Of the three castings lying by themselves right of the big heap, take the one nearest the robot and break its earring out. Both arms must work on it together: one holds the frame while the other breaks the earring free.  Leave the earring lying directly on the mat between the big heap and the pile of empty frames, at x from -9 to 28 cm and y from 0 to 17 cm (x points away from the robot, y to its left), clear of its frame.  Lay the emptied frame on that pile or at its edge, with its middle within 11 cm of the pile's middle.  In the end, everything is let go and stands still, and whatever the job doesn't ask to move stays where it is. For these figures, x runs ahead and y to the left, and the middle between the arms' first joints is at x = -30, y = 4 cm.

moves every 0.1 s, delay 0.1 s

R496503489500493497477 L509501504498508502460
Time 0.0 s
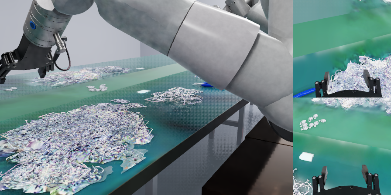C514 R526525528423559526531499595071e625516455 L438527390446559560573497568070e544518336

R493506479499486493477 L517501507497515504460
R492508477499483492485 L520504507495518504460
R492507478500483492500 L521504507495518504462
R492507478500483492500 L521504507495518504473
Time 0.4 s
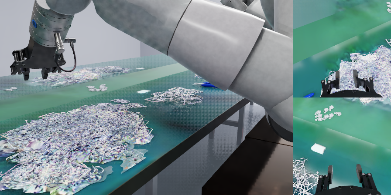C514 R523528519425566509512499599049e628513463 L444526394457559568586504551019e543516329

R492506478499484492500 L521505507495518503490e490485465
R492506478500484492500 L520504507495518503500e487482462
R492505478500483492500e503478539 L520506504494518504500
R491505478500483492500e501474541 L521505507495518504500
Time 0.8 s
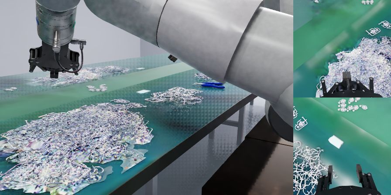C514 R520531507433574490487501599048e629508475 L453527397472561574596512526000e539510317

R493506482501484492500 L521505507495518504500e485481474
R492505480500483493500 L520503507496518504500e481478472
R491505479500483493500 L520506505494518505500
R491504480500484492500e481475531 L521505507495518504500
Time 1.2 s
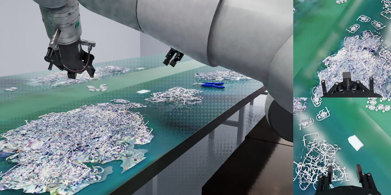C514 R517534497447580474462505593048e625499489 L462528401488565575598519499000e533503308

R490504480500484492500e478473530 L519502507496518504500e478479485
R491503484501484493500 L518502507496518504500e475475483
R489502480500484494500 L518504505494518505500
R492500489501491497500 L511502504497510503500
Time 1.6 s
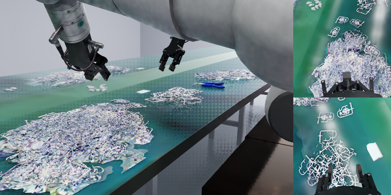C514 R514537487464585462442512581048e616491498 L471529404504569572593524471000e525496303

R492500490500492497500e483484513 L509500504498508503500e484483493
R494503487499489495500e479478516 L512501505497511503500e480478492
R493501492501490496500 L511502503496512503500
R495498497501495498500 L506500502498506502500
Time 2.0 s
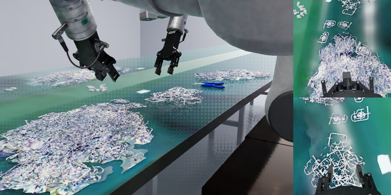C514 R512539481476587457432517571048e608486502 L476530406512572568586526457000e518490301

R496500494500495498500 L504500501499504502500e489485495
R497501493500495498500e488486507 L506500502499506501500e486481495
R496500493500495498500 L505501501498506502500
R496500497501496498500 L503501501498505502500
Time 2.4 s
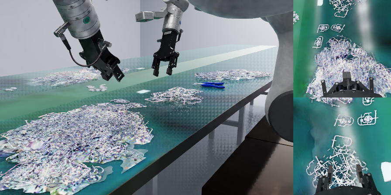C514 R511539478482587455427519566048e603481505 L479530407517574566582527449000e514485300

R496501495500496498500 L504501501499505501500
R497501495500496499500e490487505 L504500502499504501500e490487498
R497500495500496499500e490486505 L504500502499504501500e489484497
R498499500501497499500 L502500500499503502500
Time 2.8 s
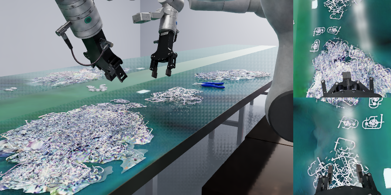C514 R510540475487587453424521562048e599478506 L481530408520574564578527444000e511483300

R498499500
hold
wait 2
R495502495503492501500
R491504490506485502500
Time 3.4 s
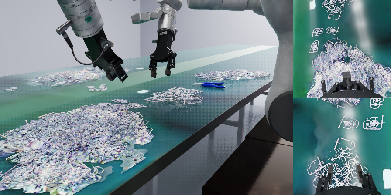C514 R510540475489588454422521558048e596476506 L481530408520575563577528442000e510481300

R487504486507483503500
R487504487507483503500e474485499
R488504487507482503500e474483498
R487502489508482503500
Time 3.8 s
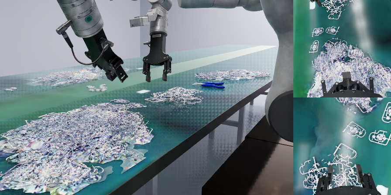C514 R506543470497592461409513539048e587473505 L481530408520575563577528442000e510481300

R486503488508483503500
R487504487507483503500
R488505487507482503500e475484493
R488506487507483503500e475481493
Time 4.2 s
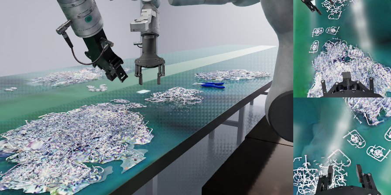C514 R501545465501596471401506515048e578470502 L481530408520575563577528442000e510481300

R487504490508483503500
R488505489507482503500
R489507487507482503500
R489509487507483503500e477484487
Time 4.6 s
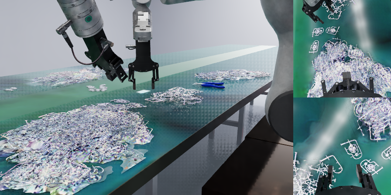C514 R497547461503598481400501492048e570465499 L481530408520575563577528442000e510481300

R493505491504490501500e483481492
R493502498505491501500
R492505496505489502500
R494507493504490502500
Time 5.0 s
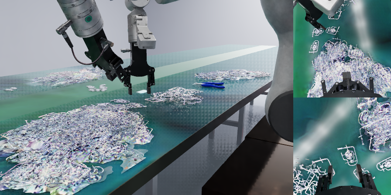C514 R493550457503599490404500472048e562460494 L481530408520575563577528442000e510481300

R496504496502494501500e491486494
R498504498502495501500e491483495
R496502502504494502500
R498504498503494501500
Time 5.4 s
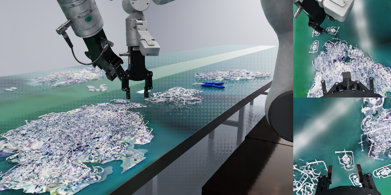C514 R492553456502600493407500464048e559457491 L481530408520575563577528442000e510481300

R498505497503494501500
R498506498502494501500e493492494
R498505498502495501500e493490494
R498501501502497501500
